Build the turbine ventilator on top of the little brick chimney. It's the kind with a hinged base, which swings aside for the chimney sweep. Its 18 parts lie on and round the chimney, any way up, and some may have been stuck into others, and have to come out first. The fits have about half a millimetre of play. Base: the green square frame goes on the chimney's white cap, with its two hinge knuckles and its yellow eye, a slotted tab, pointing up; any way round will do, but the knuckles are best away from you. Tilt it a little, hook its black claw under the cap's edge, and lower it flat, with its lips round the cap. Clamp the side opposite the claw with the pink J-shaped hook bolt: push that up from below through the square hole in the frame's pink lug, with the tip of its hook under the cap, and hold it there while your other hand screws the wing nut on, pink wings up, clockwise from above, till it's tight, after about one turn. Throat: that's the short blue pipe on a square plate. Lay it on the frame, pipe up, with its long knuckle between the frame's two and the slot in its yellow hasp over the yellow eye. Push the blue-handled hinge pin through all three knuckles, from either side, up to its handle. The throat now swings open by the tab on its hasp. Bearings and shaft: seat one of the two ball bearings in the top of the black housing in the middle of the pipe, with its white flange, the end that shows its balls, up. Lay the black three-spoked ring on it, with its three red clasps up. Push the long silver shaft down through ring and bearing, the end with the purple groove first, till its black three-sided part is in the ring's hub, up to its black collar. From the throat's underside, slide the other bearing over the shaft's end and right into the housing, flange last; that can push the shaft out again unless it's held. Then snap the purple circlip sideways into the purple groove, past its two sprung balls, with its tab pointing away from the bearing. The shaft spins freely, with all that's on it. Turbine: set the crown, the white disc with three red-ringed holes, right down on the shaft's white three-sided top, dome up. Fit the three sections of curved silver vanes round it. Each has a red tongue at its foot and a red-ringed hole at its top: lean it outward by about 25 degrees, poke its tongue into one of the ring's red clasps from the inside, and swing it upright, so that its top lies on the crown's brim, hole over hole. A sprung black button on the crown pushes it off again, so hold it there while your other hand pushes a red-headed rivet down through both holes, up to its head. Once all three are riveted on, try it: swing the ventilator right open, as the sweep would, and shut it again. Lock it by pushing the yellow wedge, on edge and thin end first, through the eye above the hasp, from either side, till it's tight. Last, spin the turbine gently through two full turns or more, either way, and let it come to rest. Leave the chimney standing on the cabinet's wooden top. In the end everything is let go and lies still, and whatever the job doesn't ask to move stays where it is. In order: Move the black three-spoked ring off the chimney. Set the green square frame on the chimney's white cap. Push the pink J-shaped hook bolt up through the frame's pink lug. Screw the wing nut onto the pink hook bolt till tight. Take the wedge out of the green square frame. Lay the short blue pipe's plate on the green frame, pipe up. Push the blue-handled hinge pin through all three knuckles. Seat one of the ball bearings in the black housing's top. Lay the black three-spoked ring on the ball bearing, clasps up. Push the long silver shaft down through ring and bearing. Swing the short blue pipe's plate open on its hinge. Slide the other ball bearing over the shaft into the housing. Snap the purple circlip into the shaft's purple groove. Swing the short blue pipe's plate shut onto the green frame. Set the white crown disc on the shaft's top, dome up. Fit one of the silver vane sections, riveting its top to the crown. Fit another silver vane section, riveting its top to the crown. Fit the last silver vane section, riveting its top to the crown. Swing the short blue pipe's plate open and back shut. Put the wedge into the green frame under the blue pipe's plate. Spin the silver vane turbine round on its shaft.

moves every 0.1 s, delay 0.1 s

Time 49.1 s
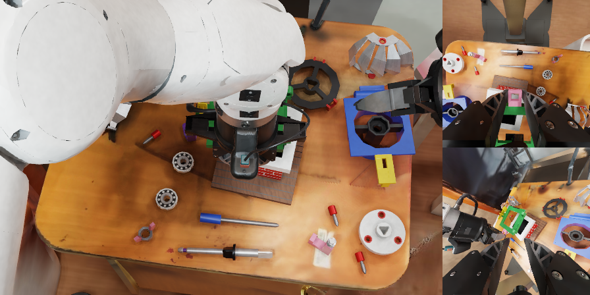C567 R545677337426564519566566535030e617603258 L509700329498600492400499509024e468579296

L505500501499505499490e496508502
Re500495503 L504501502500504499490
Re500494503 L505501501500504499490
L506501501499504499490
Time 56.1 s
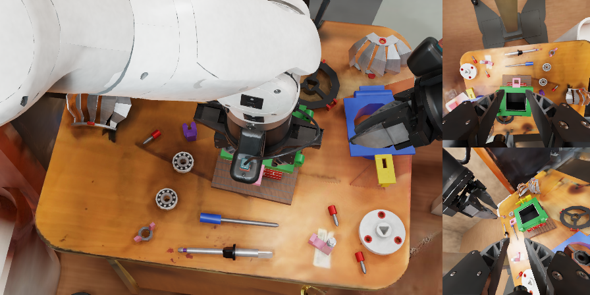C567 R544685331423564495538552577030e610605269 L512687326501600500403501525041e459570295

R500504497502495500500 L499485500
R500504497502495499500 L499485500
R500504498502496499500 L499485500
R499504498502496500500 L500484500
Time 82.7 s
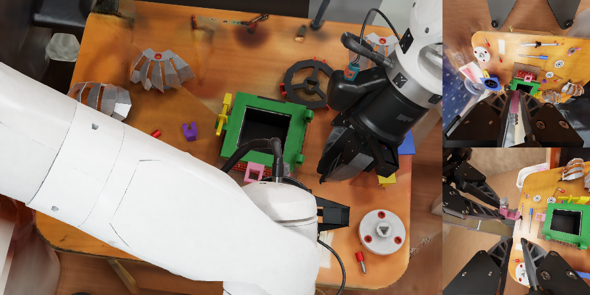C567 R532684317451580465494537593017e601599280 L519681312514587547401510511012e442586297

L496489500499503499490e490488497
L494488500498504498490
L491487502499503498490
L491488500499503499490
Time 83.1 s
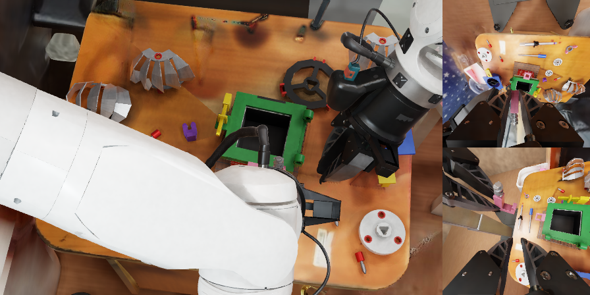C567 R532684317451580465494537593017e601599280 L516676312517588544402512515012e436582295

L492488500499503498490
L493487501499503498490
L493487501499503498490
L496489501
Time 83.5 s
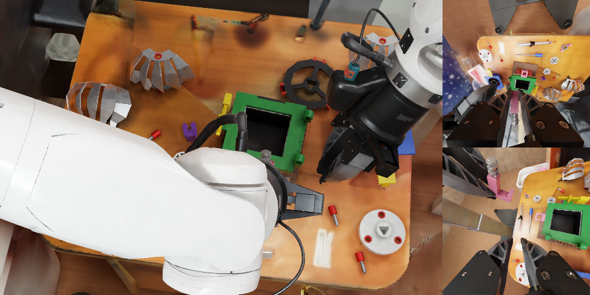C567 R532684317451580465494537593017e602599280 L512672312521588541403515519012e428579292

R501496498501499500500 L494491502499502499490
R501491495501498499500 L493490503498504498490
R501489494502498499500e505488498 L491488505498504497490
R501489494502498499500 L491489504499503498490
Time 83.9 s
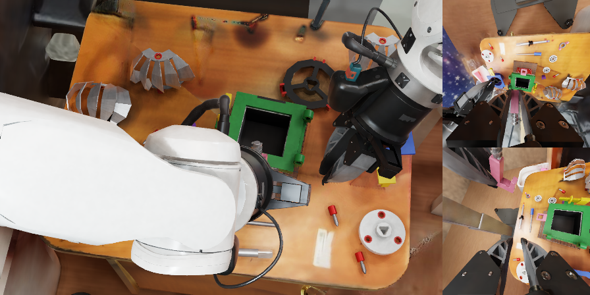C567 R533681316453581465492535593017e603597279 L510668314526589538404518523012e422576289

R502489494502498499500 L491489504499503498490e485490489
R502489494502497499500 L491489503498504498490
R502489494501497499500 L490489505499503499490
R501492496 L493493503499502499490
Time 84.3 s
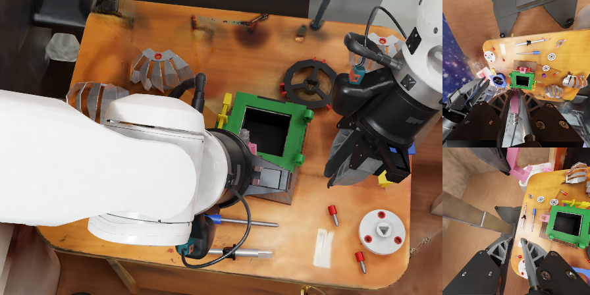C567 R534677313455583465489533594017e605593277 L506664315530589534406521527012e415573284

R499492495502498499522 L493494504499503498490
R498491492503497499522 L491494506499503498490
R496489491503497499511 L490492509499503498490
R497489492503497499500 L491492509498504498490
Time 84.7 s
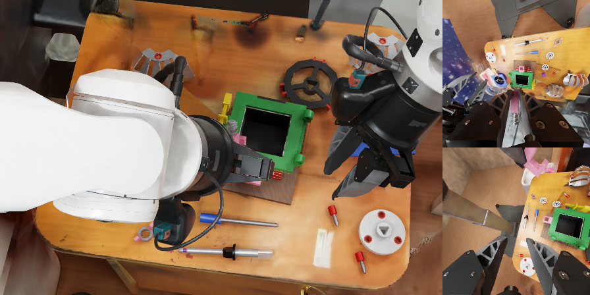C567 R533673310458584466487531594039e607591276 L503662317534589530408524531012e410572280

R496489492503497499500 L490492510499503498490
R496489492503497499500 L489492510499503498490
R496488492503497499500 L490492509498503498490
R497492495 L493494508
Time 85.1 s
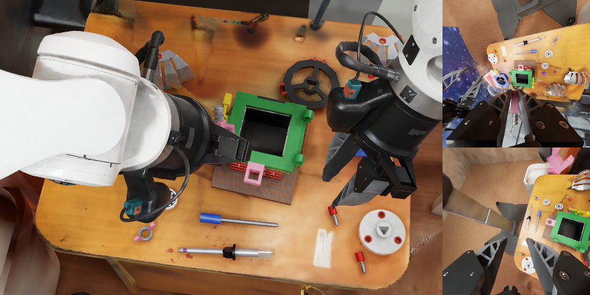C567 R532669307461586468484528595039e608589274 L499659319538589526410528535012e406572276

R494494495502497499500 L493496509500503499490
R492494493503496498500 L492497510499505498490
R490492492503495498500 L490496513498503498490
R490492492503496499500 L491496513498503498490
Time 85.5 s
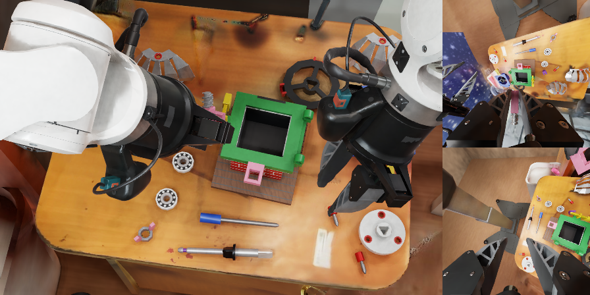C567 R530666304465588469479525595039e608587274 L496657323542589521414532539012e403572274

R489493492504496499500 L491496513499504498490
R489493492504496498500 L490496513499504498490
R490493493503496499500 L491496512498503498490
R489496495503496499500 L493498513498503497490
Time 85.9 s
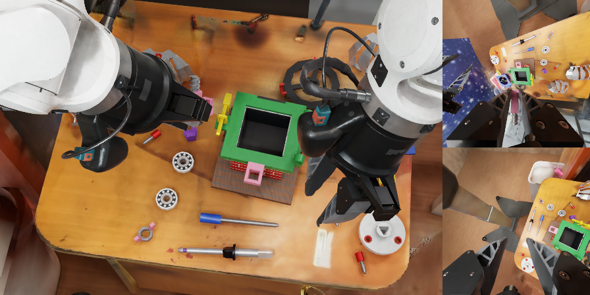C567 R526663301468590471475521594039e607586276 L492656327545588515417535543012e402573273

R487499496503496498500 L494500514499503497490
R485499495503495498500 L494500515499503498490
R486500495504496499500 L495499514498504498490
R486500495504496499500 L495500514498504498490
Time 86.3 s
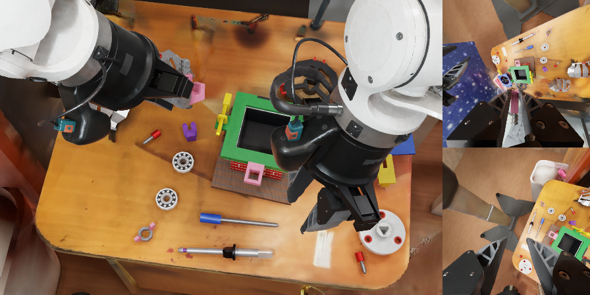C567 R521663299472592473471518594039e604585279 L490656332549586511421539546012e403575274

R486500495503496498500 L494501515499503498490e508495507
R486500495503496498500 L494500514499503498490e510493508
R486502497503496499500 L494501515499504499490
R486504498502496499500 L495503516498504498490
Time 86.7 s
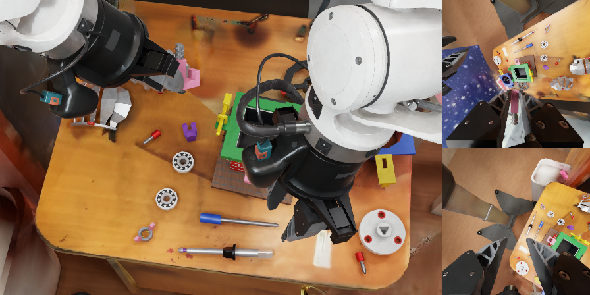C567 R516663297476594476466515593039e600584282 L488656337553585505425543550012e406574277

R486506498502497499500 L497504515498503498490
R486506500503497499500 L497503516499503498490e515496512
R486506499502497499500e484494510 L498502515499504498490e518493513
R486506499502497499500e483493510 L495503516499503499490
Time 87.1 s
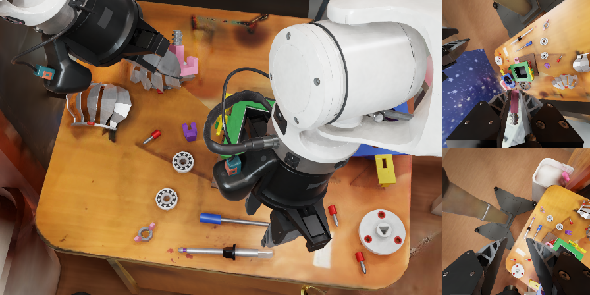C567 R510665296478595478462512592039e595584286 L487658342556583499430548553012e411575282

R488506500503497498500 L495503516498503499490
R491505500502498499500 L496504510
R491506501501498499500 L498502506e510493505
R490509502502498499500 Le509489503
